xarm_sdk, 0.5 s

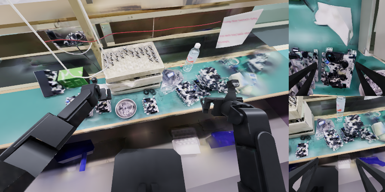R 445 -284 209, 70 0 -71, 0 -100 -1, 99. L 549 301 42, 23 8 -97, 24 -97 -2, 99. Base. Camera 219 24 647, 50 1 -87, 0 -100 -1
right.set_servo_cartesian([444.9, -283.8, 208.9, -179.4, -44.8, -0.6])
right.set_gripper_position(842)
left.set_servo_cartesian([548.5, 301.0, 42.3, -178.8, -14.3, 13.7])
left.set_gripper_position(844)
base.move(0.0, 0.0, 0.0)

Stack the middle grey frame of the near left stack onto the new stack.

right.set_servo_cartesian([444.9, -283.7, 208.9, -179.3, -44.8, -0.6])
left.set_servo_cartesian([549.8, 296.8, 41.6, -179.5, -14.2, 14.1])
left.set_gripper_position(850)
